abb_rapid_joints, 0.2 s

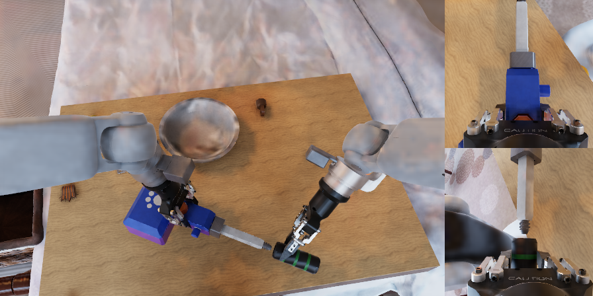R joints -123 -56 51 93 91 -21 -65, 305 -142 187, -52 52 -68, 68 -23 -70, 36. L joints 125 53 -77 -106 -51 18 47, 385 64 191, -12 -31 -94, -93 37 0, 42. Camera 86 -6 977, 53 0 -85, 0 -100 0
T_ROB_R: MoveAbsJ [-123.0,-55.7,50.5,93.1,91.1,-21.0,-64.7], vmax, fine, tool0;
T_ROB_R: g_MoveTo 35.8;
T_ROB_L: MoveAbsJ [124.7,53.0,-77.4,-105.8,-50.9,18.3,46.5], vmax, fine, tool0;
T_ROB_L: g_MoveTo 42.0;

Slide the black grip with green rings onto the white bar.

T_ROB_R: MoveAbsJ [-123.3,-56.3,51.0,92.9,91.7,-21.3,-64.3], vmax, fine, tool0;
T_ROB_R: g_MoveTo 21.9;
T_ROB_L: g_MoveTo 27.8;
